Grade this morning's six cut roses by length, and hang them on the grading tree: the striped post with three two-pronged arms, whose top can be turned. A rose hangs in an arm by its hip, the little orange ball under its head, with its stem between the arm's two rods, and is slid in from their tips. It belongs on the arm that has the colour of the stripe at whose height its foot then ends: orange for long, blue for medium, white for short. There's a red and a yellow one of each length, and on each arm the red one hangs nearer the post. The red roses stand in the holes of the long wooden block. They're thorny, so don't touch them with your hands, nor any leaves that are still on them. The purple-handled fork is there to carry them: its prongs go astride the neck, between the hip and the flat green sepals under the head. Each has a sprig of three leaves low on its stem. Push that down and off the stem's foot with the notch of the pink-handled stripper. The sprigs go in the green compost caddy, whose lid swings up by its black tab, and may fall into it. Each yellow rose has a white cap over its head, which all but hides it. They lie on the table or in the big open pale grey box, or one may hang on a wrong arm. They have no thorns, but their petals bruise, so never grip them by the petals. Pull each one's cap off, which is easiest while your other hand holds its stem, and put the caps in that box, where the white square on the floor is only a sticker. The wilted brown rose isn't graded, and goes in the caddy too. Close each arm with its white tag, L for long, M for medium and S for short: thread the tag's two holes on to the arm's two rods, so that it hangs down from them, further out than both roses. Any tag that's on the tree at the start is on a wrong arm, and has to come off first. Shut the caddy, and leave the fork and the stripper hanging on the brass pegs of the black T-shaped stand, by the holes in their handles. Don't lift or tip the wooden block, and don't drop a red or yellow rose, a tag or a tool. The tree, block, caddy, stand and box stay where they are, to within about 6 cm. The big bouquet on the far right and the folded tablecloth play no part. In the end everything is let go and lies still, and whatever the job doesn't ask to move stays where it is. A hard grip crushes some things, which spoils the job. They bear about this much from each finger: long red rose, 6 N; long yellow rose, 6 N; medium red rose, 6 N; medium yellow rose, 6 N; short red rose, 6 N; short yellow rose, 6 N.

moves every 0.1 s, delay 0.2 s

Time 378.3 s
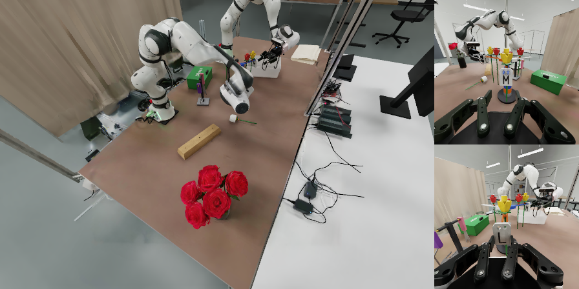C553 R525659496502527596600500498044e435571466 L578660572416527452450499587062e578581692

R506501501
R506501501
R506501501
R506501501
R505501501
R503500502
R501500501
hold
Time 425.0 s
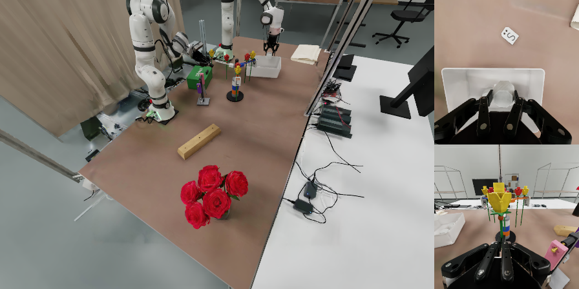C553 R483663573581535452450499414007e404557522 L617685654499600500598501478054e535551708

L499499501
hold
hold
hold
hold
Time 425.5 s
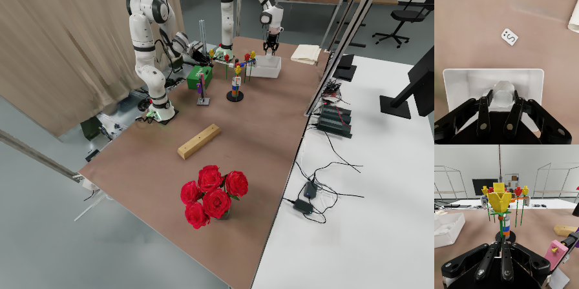C553 R483663573581535452450499414007e404557522 L616684655501600500598499478054e533551708

hold
R502500499 L500506499
R504500498 L500512498
R507501496 L501522498
R510502495500501500495 L501532496
R511503494 L501539495
R512504493 L502544493
R513505493500502500495 L502546492499499503490
R513505493 L502546491499499503490
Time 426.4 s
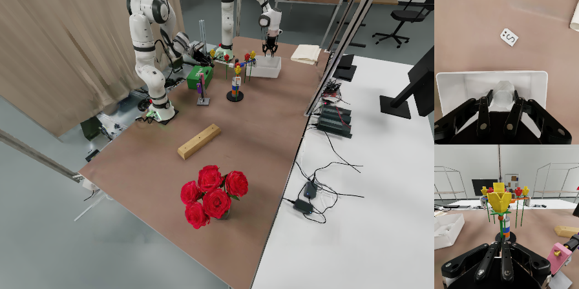C553 R485663572581534452449499414007e404557521 L616690656503600502597498476054e537552708

R513505493 L502543491498498503490
R513506494 L502541490498498503490
R513506493 L503534491498498502490
R514506493 L503528491499498502490
R512506493 L504523491
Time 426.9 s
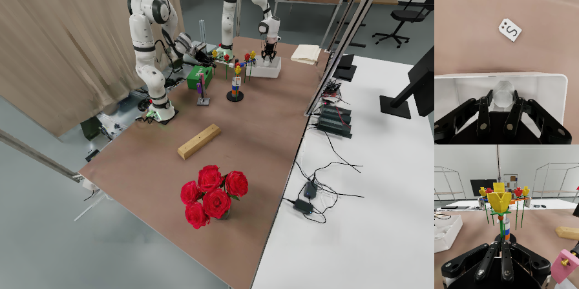C553 R490663569580534451448499415007e405557521 L616704657502600502597499476054e548555708

R511505494 L504520491
R507505496 L505517490
R504504498 L506516490
R502504499 L506514490498498501490
R502504500 L506512491498498501490
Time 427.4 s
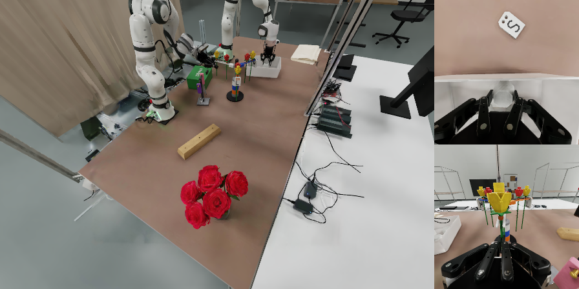C553 R493664567580534451448499415007e406557520 L615709657501600502597499476054e553557707

R502504500 L506511491499498502514
R502503500 L505510492499498502512
R502503500 L505509492499498502512
R502503500 L505509492499498502506
R502503500 L505509492
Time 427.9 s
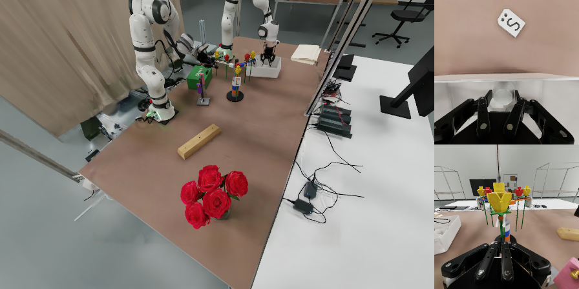C553 R493664567580534451448499415007e406557520 L615710656501600501597499476063e555558707

R502503500 L505509492
R502503500 L505509492
R501503501 L504509492
R500503501 L503507494
R499502502 L502505497
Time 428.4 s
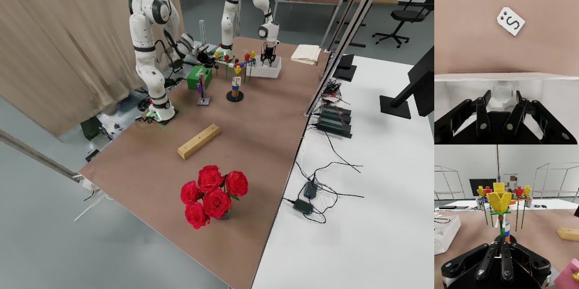C553 R494664567580534451448499415007e407557520 L616711655501600501597499477066e556559707

R499501502
hold
L500498502
L500498502
L500498502
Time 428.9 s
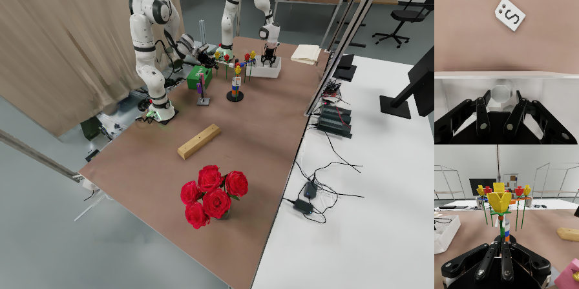C553 R494664567580534451448499415007e407557520 L616713654500600500597500477066e559560707

L500498502
L500498502
L500498502
L499498502
L499499502
L499499502
L499499502
L499499502
L499499502
L499499502
L499499502
L499499502
L500498501
L500498501
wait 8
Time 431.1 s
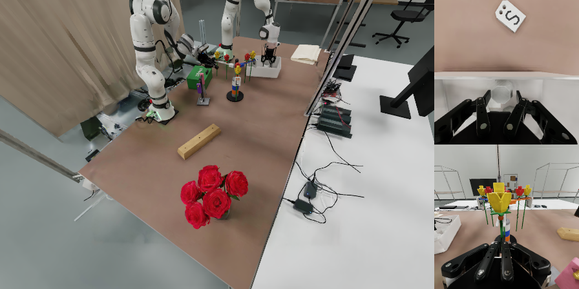C553 R494664567580534451448499415007e407557521 L616713654500600500597500478066e559560707

hold
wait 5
R504500497 L499495500
R508499494 L499489500
R513498491 L499474500
R518497489500499501495 L499461500
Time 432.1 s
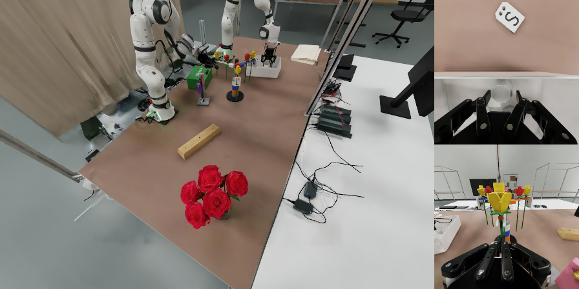C553 R494664567580534450448499415007e407557521 L617712654500600501597500477066e557560707

R519498490 L499450500
R520499492 L499445500
R517499494500497501495 L498445501
R514500496499497501495 L498448500
R510500499499496502495 L499458502498500500500
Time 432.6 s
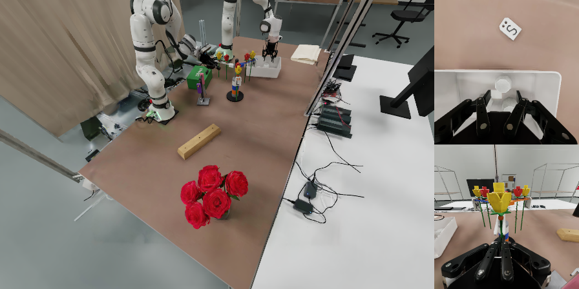C553 R498664563579534448445499416007e408557520 L617698654500600502598501479066e546555708

R508500500499496502495 L501468503497499500500
R507500501499496502495 L505477512496493500500
R507500501499496502495 L508483521495487499500
R507500501499496502519 L514490539494478499500
R507500501499496502519 L517494554493470498500
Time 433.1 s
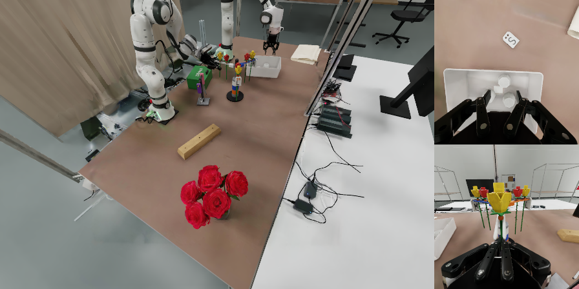C553 R499664562579534448445499416007e408557520 L617683657501600502599499483066e533551709

R507500501500496502519 L519505565492463498500
R505500500500497501506 L521513569492459496500
R503499499 L520524563492461496500
L519531556492464497500
L516534544492469497500
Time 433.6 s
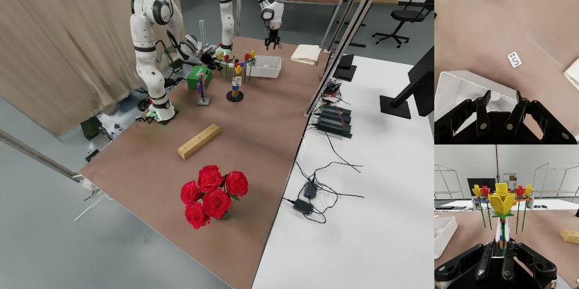C553 R501665563579534450447499415025e409557520 L625683679503600497597498523066e530550712

L516538534492473498500
L515537523493479499500
R499498499 L514535517494483499500
R499498498 L513530511495487499500
R499497498 L511525507496490499500
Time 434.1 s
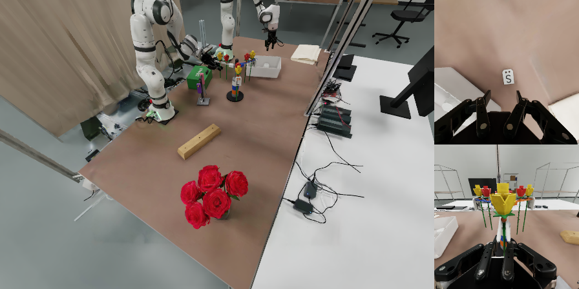C553 R501665563580534450448498415025e409557520 L629692697507599493583498555066e535551715

R499497499 L509518503496493499500
R499497499 L508512500497495499500
R498497499 L508509499497497499500
R498497499 L508508499498497499500
R498497499 L508508499498497499500
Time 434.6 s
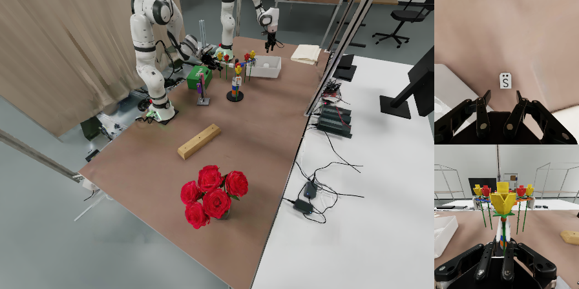C553 R501665563580534450448498415025e409557520 L630698700508599492579499562066e541552716

R499497499 L508508499498497499500
R499497499 L508508499498498499500
R499497499 L508508499498498499500
R499497499 L507508498498498499500
R499497499 L507507498498498499500
R499498499 L507506497
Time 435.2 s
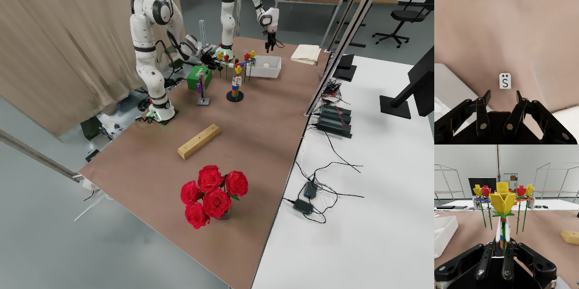C553 R501665563580534451448498415025e409557519 L630698700508599491578499563066e541552716

R499498500 L507506497
L506506497
L506506497
L506506497
L506506497
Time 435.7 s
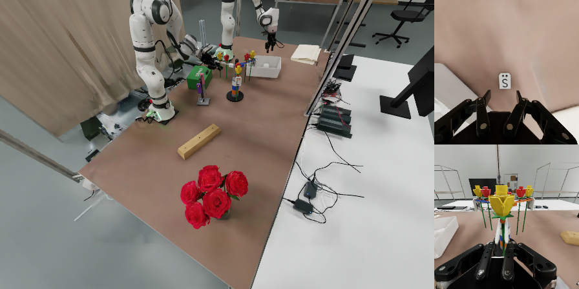C553 R501664563580534451448499415025e408557519 L631698700508599491578499563066e542552717

L506506497
L505506497
L504504497
L504502498
L503500498
L502499499
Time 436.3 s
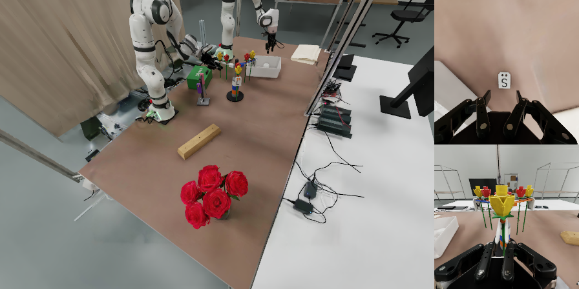C553 R501664563580534451448499414025e408557519 L632700700509599490576500565066e544553717

L500498500
L500498500
L500498500
R495501503 L500504499
R489501506 L500510498
R481501510 L500523497
R475501513 L500535496500502500500
R464500517 L499539496
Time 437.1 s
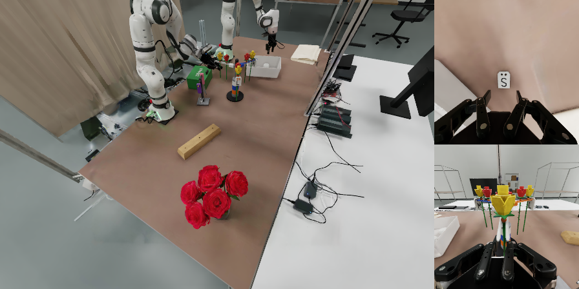C553 R500664564581535452449499414025e408557519 L632701699509599490576500565066e546554717

R455499521 L500538497
R453499523 L501530498
R455499524500503499500 L504522498501503500500
R467500518500503499500 L504515499501503500500
R477501513501504499500 L504510499501503499500
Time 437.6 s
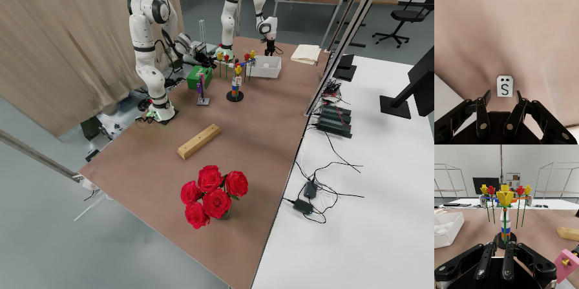C553 R487664571581535453451497413025e405557521 L632715698508599489576501565066e558559718

R488503507501505499500 L503505500502503499500
R494504503501505499500 L502501500502503499500
R496505502501505499500 L501498500502503499500
R496505501501505499500 L501497500
R496505501501505499500 L501497501
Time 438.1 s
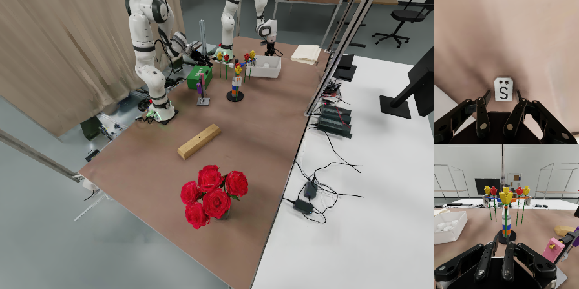C553 R480663575582535454452497412025e403557522 L633719698508599489576501565066e563561718

R496505501501505499500 L500497501
R496505501501505499500 L500497501
R496505501500505499500 L500497501
R496505502500504499500 L500497501
R497504503 L500497501
R498503502 L500497500
